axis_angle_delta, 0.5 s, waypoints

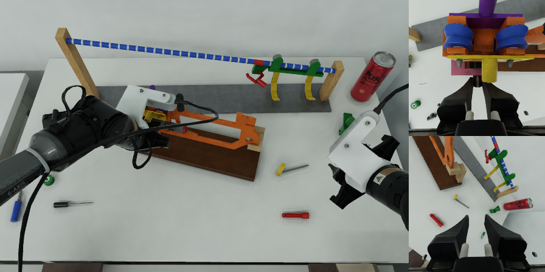R 246 -261 175, 66 10 -74, 62 -63 47, 30. L 321 137 123, 37 -9 -93, -24 -97 0, 18. Camera -4 -7 705, 50 2 -87, 1 -100 -1

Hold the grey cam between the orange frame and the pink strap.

right position: 0.0 0.0 0.0; gripper: 3.1
left position: 0.1 0.0 0.1; rotation: 0.09 -0.53 -0.84 0.5; gripper: 3.4
